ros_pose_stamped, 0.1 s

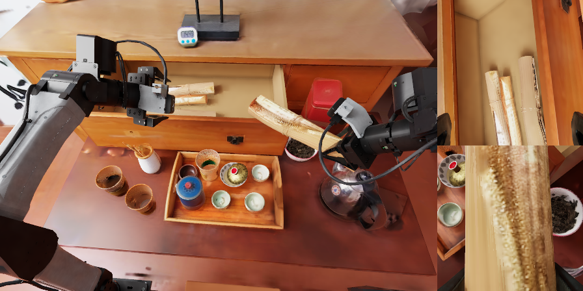R 324 -236 248, 37 43 -82, 78 -62 3, 53. L 437 181 278, 56 -53 -64, -72 8 -69, 91. Camera 13 -1 698, 56 6 -83, 6 -100 -3
right_pose: {position: {x: 0.3241, y: -0.2364, z: 0.2480}, orientation: {x: -0.858, y: -0.420, z: -0.273, w: 0.118}}
right_gripper: {position: 0.0531}
left_pose: {position: {x: 0.4367, y: 0.1813, z: 0.2781}, orientation: {x: -0.536, y: 0.731, z: -0.416, w: 0.075}}
left_gripper: {position: 0.0913}

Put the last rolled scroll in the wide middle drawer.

right_pose: {position: {x: 0.3111, y: -0.2013, z: 0.2463}, orientation: {x: -0.845, y: -0.443, z: -0.271, w: 0.129}}
right_gripper: {position: 0.0431}
left_pose: {position: {x: 0.3948, y: 0.1672, z: 0.2679}, orientation: {x: -0.520, y: 0.744, z: -0.414, w: 0.061}}
left_gripper: {position: 0.0916}
